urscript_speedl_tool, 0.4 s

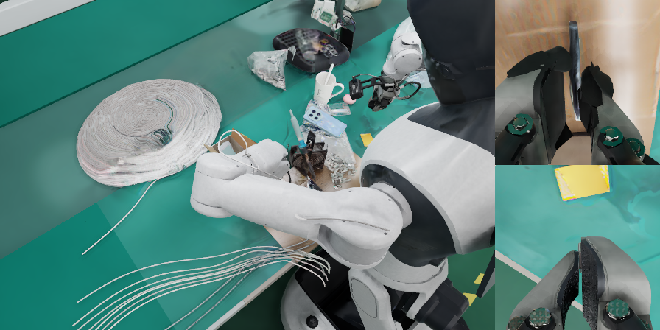R 445 931 858, -8 100 1, 10 0 100, 1. L 65 1078 576, 0 100 0, -52 0 85, 4. Camera 1106, 0 83 56, 100 0 0

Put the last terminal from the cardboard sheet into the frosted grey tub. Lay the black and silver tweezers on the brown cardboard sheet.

speedl(in_tool([-0.107, 0.254, 0.062, -0.04, 0.01, 0.53]), a=5) # right
rq_move(255) # right
speedl(in_tool([0.002, 0.001, 0.024, 0.00, 0.00, 0.00]), a=5) # left
rq_move(255) # left
